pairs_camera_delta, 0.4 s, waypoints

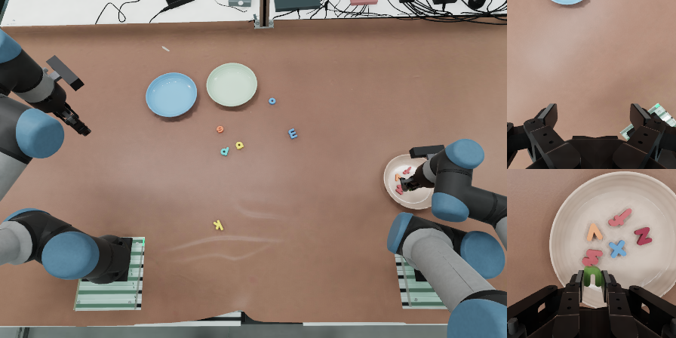R 516 58 1000, 2 34 94, 100 -9 1, 21. L -473 -126 810, -1 33 94, 73 64 -22, 85. Camera 1046, -2 -33 -94

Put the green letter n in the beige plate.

R: position x=+31 y=+18 z=+19 rotation rx=+0.5 ry=+0.8 rz=+1.9 grip=-20 | L: position x=+0 y=+0 z=+0
